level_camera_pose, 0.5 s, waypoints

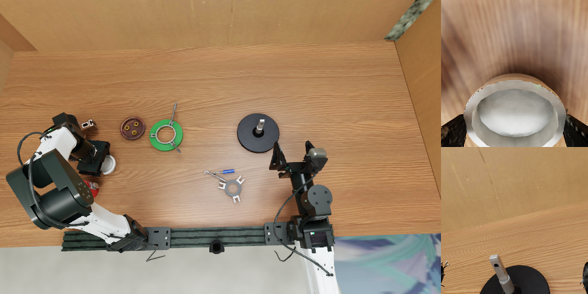R 201 715 244, -13 5 99, 95 28 11, 96. L -419 876 235, 2 100 -4, 14 3 99, 72. Camera 907, -1 95 32, 100 1 0
R550679311487505599595528511096 L395719309502600496514503599072

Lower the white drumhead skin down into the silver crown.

L411700320500600499538501593031
